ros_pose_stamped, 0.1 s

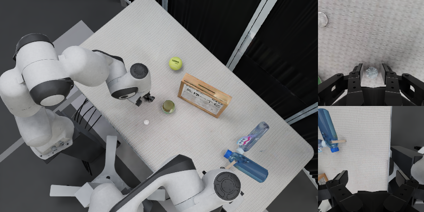R 302 -380 344, 2 1 -100, -100 0 -2, 85. L 407 96 22, -1 0 -100, -16 99 0, 34. Camera 175 -276 1430, 18 19 -97, 73 -68 0
right_pose: {position: {x: 0.3024, y: -0.3797, z: 0.3441}, orientation: {x: -0.707, y: 0.707, z: -0.001, w: 0.011}}
right_gripper: {position: 0.0849}
left_pose: {position: {x: 0.4067, y: 0.0955, z: 0.0218}, orientation: {x: 0.082, y: -0.997, z: 0.001, w: 0.006}}
left_gripper: {position: 0.0340}

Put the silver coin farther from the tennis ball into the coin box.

right_pose: {position: {x: 0.3024, y: -0.3798, z: 0.3441}, orientation: {x: -0.707, y: 0.707, z: 0.000, w: 0.011}}
left_pose: {position: {x: 0.4104, y: 0.0947, z: 0.0173}, orientation: {x: 0.080, y: -0.997, z: 0.003, w: 0.002}}
left_gripper: {position: 0.0337}
